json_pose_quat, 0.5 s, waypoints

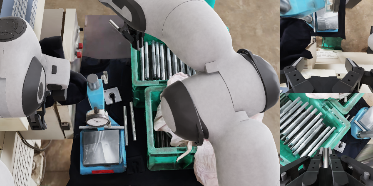R 597 6 203, -31 -2 -95, -67 71 20, 10. L 331 236 298, -1 0 -100, -100 0 1, 85. Camera -117 4 1222, 47 0 -88, -1 -100 0
{"right": {"position": [0.597, 0.006, 0.203], "rotation": [0.150, 0.376, -0.913, -0.049], "gripper": 0.010}, "left": {"position": [0.331, 0.236, 0.298], "rotation": [0.003, 0.708, -0.706, -0.002], "gripper": 0.085}}

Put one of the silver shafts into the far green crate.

{"right": {"position": [0.580, -0.152, 0.154], "rotation": [0.111, 0.617, -0.770, -0.119], "gripper": 0.000}}
